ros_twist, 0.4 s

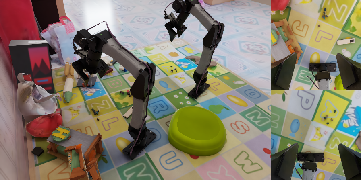R 273 -350 310, 46 0 -89, 2 -100 1, 87. L 271 360 317, 48 1 -88, 1 -100 -1, 87. Camera -418 802 873, 53 -58 -62, -73 -68 0

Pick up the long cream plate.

right_twist: {linear: {x: 0.000, y: 0.000, z: 0.000}, angular: {x: 0.00, y: 0.00, z: 0.00}}
right_gripper: {position: 0.087}
left_twist: {linear: {x: -0.021, y: -0.044, z: -0.076}, angular: {x: 0.10, y: 0.14, z: -0.37}}
left_gripper: {position: 0.086}
